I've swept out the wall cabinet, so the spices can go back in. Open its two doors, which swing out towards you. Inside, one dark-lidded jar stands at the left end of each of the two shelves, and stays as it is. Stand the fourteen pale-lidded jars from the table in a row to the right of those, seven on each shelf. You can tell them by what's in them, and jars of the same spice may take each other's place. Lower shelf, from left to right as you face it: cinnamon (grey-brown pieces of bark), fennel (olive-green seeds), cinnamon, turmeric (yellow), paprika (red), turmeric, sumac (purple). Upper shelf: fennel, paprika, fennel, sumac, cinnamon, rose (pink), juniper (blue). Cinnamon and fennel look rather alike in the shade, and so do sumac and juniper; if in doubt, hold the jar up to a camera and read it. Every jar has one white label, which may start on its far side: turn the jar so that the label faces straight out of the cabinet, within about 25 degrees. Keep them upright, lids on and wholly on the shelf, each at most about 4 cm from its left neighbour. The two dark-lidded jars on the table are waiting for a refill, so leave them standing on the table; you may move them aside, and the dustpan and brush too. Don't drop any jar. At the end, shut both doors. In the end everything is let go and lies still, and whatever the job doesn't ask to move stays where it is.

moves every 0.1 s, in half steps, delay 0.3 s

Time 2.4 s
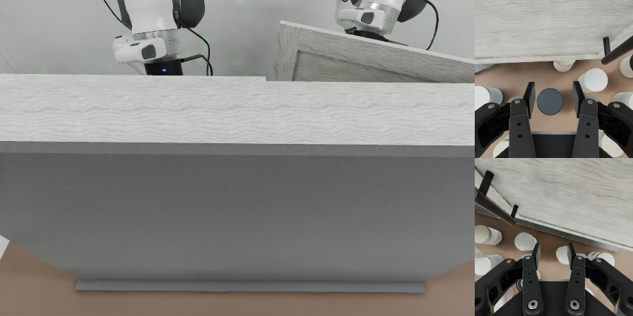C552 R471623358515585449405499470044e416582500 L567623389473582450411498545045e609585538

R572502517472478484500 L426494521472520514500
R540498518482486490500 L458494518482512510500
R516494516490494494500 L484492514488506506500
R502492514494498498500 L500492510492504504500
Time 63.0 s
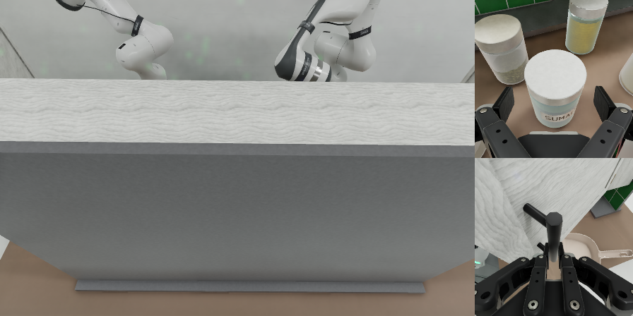C552 R338632422571565474465500406016e350611539 L535691398466551421408500539088e609582506

R506496492 L482530466
R506496492 L486524476
R506496492 L488522480
R506496492 L488520482
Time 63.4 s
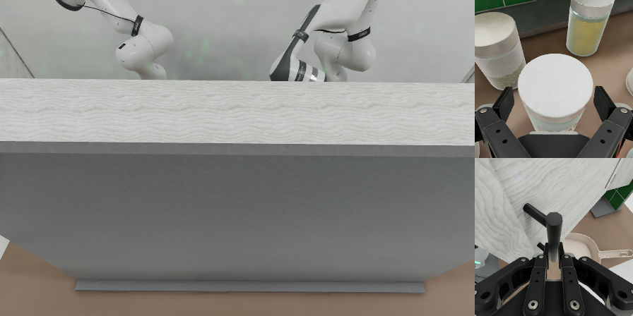C552 R338632422571565474465500406016e350611539 L532695393466552421408500539088e604583500

R506496492 L488520482
R506496492 L490520484
R506496492 L492518488
R506496492 L494512492
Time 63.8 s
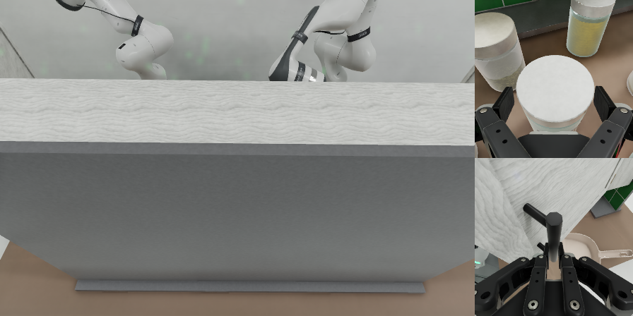C552 R338632422571565474465500406016e350611539 L532696391466551421408500539088e603583499

R506496492 L498504496
R506496492
R506496492 L502492502
R506496492 L504492504
